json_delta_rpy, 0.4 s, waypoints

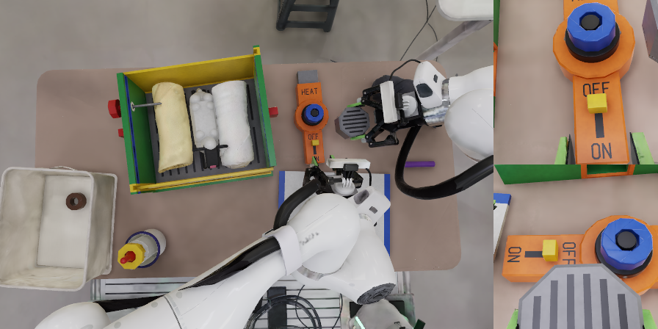R 592 -264 110, -6 69 -72, 100 8 0, 75. L 497 -191 100, 70 6 -71, 7 -100 -1, 42. Camera 451 -5 845, 6 1 -100, -2 -100 -1

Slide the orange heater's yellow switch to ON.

{"right": {"position": {"x": 34.6, "y": 67.9, "z": 1.0}, "rotation": {"roll": 0.0, "pitch": 0.0, "yaw": -0.4}, "grip": 0.41}, "left": {"position": {"x": 0.1, "y": 0.0, "z": 0.1}, "grip": 0.49}}
